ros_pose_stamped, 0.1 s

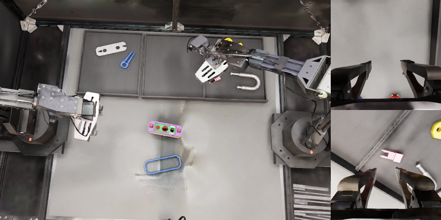R 205 -154 70, -2 -10 -100, 68 -73 5, 31. L 9 245 105, 1 -3 -100, 99 -14 1, 49. Camera -164 10 1061, 23 1 -97, 5 -100 0
right_pose: {position: {x: 0.2048, y: -0.1544, z: 0.0698}, orientation: {x: 0.930, y: 0.364, z: -0.029, w: 0.041}}
right_gripper: {position: 0.0312}
left_pose: {position: {x: 0.0090, y: 0.2455, z: 0.1053}, orientation: {x: 0.755, y: 0.656, z: -0.007, w: 0.012}}
left_gripper: {position: 0.0486}

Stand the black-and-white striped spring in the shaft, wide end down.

right_pose: {position: {x: 0.2350, y: -0.1346, z: 0.0730}, orientation: {x: 0.903, y: 0.427, z: -0.024, w: 0.038}}
right_gripper: {position: 0.0300}
left_pose: {position: {x: 0.0119, y: 0.2736, z: 0.1017}, orientation: {x: 0.752, y: 0.659, z: 0.002, w: 0.006}}
left_gripper: {position: 0.0490}
